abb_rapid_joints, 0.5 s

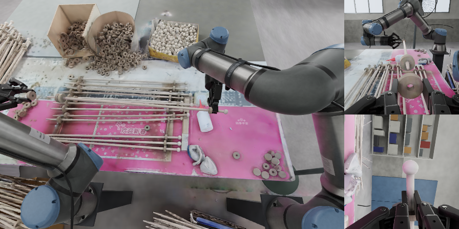R joints -55 -141 -63 -156 125 82, 376 -128 169, -100 1 0, 0 -12 99, 10. L joints -26 -116 -89 -148 64 176, 364 596 246, 1 -99 -11, -100 -1 1, 34. Camera 71 4 748, 43 6 -90, 7 -100 -4
T_ROB_R: MoveAbsJ [-54.9,-141.3,-63.1,-155.7,125.4,82.2], vmax, fine, tool0;
T_ROB_R: g_MoveTo 10.0;
T_ROB_L: MoveAbsJ [-25.7,-116.5,-88.8,-148.0,63.6,175.7], vmax, fine, tool0;
T_ROB_L: g_MoveTo 34.3;

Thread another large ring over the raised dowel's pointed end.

T_ROB_R: g_MoveTo 0.1;
T_ROB_L: MoveAbsJ [-29.3,-110.4,-98.8,-143.7,60.1,175.3], vmax, fine, tool0;
T_ROB_L: g_MoveTo 0.3;
